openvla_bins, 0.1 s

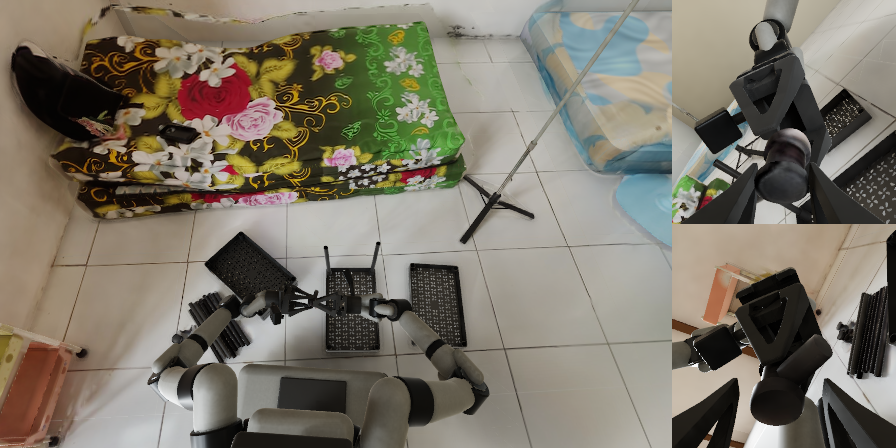R -58 245 1115, -100 -6 2, 1 10 100, 54. L -83 242 1118, 100 6 -1, -5 95 31, 32. Camera 1379, 2 -49 -87

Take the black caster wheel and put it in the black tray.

128 128 129 129 128 129 154 128 129 128 128 128 128 1
